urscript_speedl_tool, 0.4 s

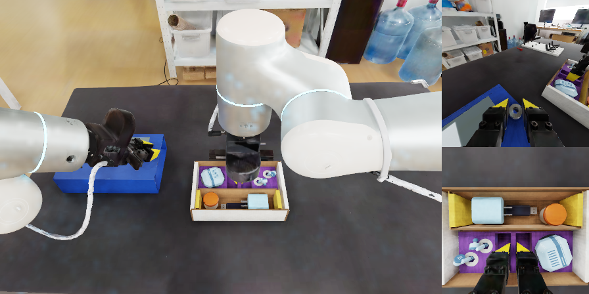R 37 557 401, -1 100 0, -100 -1 1, 8. L -174 521 453, 54 67 51, 69 -1 -73, 22. Camera 595, -1 75 67, 100 1 0

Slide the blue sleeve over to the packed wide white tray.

speedl(in_tool([0.000, 0.000, 0.000, 0.00, 0.00, 0.00]), a=5) # right
rq_move(255) # right
speedl(in_tool([-0.025, 0.107, -0.030, 0.06, 0.00, -0.06]), a=5) # left
rq_move(232) # left
